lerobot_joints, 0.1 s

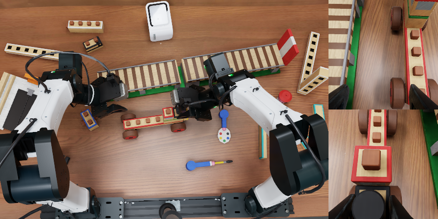R joints 19 101 62 -43 -44 -74, 277 -30 106, -9 70 -71, 99 12 -2, 30. L joints 4 98 62 -50 43 81, 313 148 122, 10 -69 -71, -99 -16 2, 56. Camera 22 33 910, 31 -2 -95, -3 -100 1
{"right_j1.pos": 19.2, "right_j2.pos": 100.6, "right_j3.pos": 61.9, "right_j4.pos": -42.8, "right_j5.pos": -43.9, "right_j6.pos": -74.5, "right_grip.pos": 29, "left_j1.pos": 4.2, "left_j2.pos": 98.1, "left_j3.pos": 62.4, "left_j4.pos": -49.9, "left_j5.pos": 43.5, "left_j6.pos": 81.3, "left_grip.pos": 55}

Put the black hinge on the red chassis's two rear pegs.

{"right_j1.pos": 18.8, "right_j2.pos": 100.4, "right_j3.pos": 60.5, "right_j4.pos": -41.7, "right_j5.pos": -43.5, "right_j6.pos": -74.7, "right_grip.pos": 0, "left_j1.pos": 7.0, "left_j2.pos": 104.4, "left_j3.pos": 72.2, "left_j4.pos": -51.4, "left_j5.pos": 43.8, "left_j6.pos": 81.9, "left_grip.pos": 55}
